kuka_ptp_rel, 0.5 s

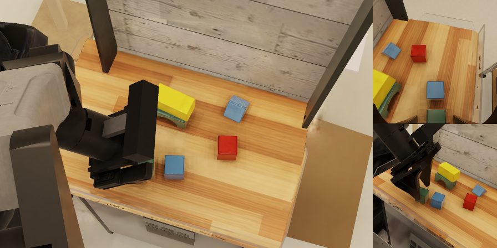R joints 28 94 48 -57 43 109, 230 26 34, 18 -68 -71, -97 -25 -1, 55. Camera 40 -103 753, 35 11 -93, 30 -96 0

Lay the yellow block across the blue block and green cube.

PTP_REL {A1 1.44, A2 -8.37, A3 -2.33, A4 3.96, A5 1.70, A6 -14.65}
GRIP(68.0)
